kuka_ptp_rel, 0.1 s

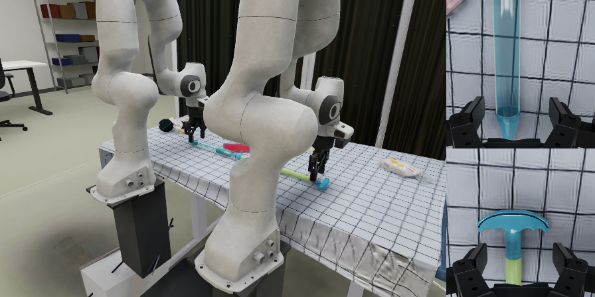R joints 1 7 -1 -156 0 163 42, 400 -249 47, 0 0 -100, -100 -6 0, 66. L joints 4 2 5 -161 1 163 51, 368 311 52, -1 1 -100, -100 -5 1, 66. Camera -482 -571 520, 70 60 -39, 65 -76 0

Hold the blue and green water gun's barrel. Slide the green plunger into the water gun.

R: PTP_REL {A1 -0.01, A2 0.36, A3 0.01, A4 0.06, A5 0.01, A6 0.31, A7 -0.01}
L: PTP_REL {A1 0.09, A2 0.62, A3 -0.16, A4 0.09, A5 -0.24, A6 0.54, A7 0.17}
L: GRIP(66.0)
